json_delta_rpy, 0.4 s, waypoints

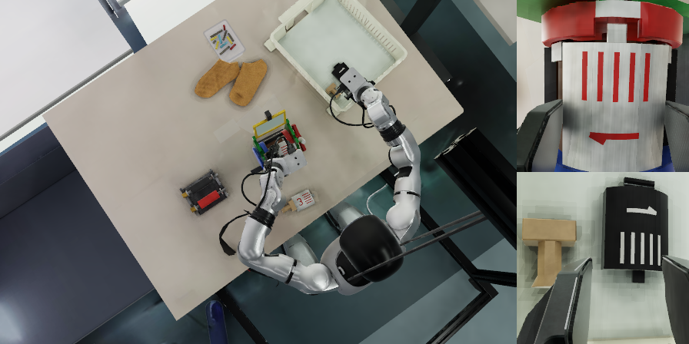R 420 -282 114, 65 -9 -75, 18 -95 27, 32. L 352 15 117, 40 -47 -79, -87 8 -49, 50. Camera 188 191 1474, 11 -7 -99, -55 -84 0

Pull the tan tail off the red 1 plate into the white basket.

{"right": {"position": {"x": -0.1, "y": -0.1, "z": -0.2}, "grip": 0.41}, "left": {"position": {"x": -0.7, "y": -0.9, "z": -3.8}, "rotation": {"roll": 3.6, "pitch": 0.1, "yaw": 2.3}, "grip": 0.47}}
